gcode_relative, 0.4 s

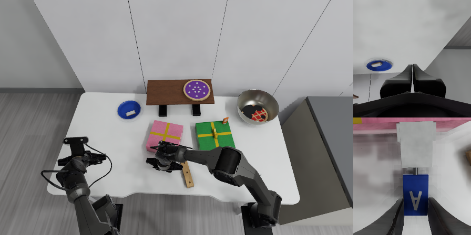R 201 82 32, 9 -2 -100, -25 -97 0, 25. L 203 393 199, 59 21 -78, -18 98 13, 0. Camera -131 37 982, 54 -1 -84, -1 -100 0

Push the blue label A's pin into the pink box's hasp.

T1 G91 G1 X3.8 Y-0.7 Z-0.7 A0.0 B0.0 C0.0 S0.0
